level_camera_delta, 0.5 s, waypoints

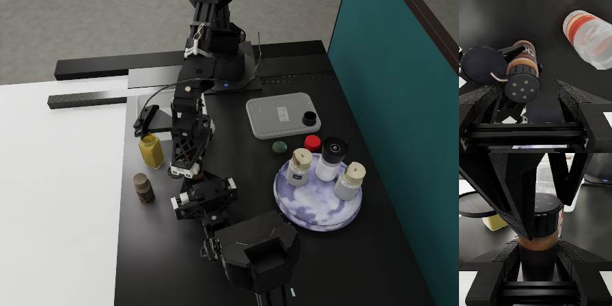R -86 762 488, -36 12 93, 93 -1 36, 35. L -79 711 488, 1 100 1, 27 -2 96, 58. Camera 815, 0 81 59, 100 0 0

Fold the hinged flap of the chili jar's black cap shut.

R500499500500500501490 L496471497498502501501
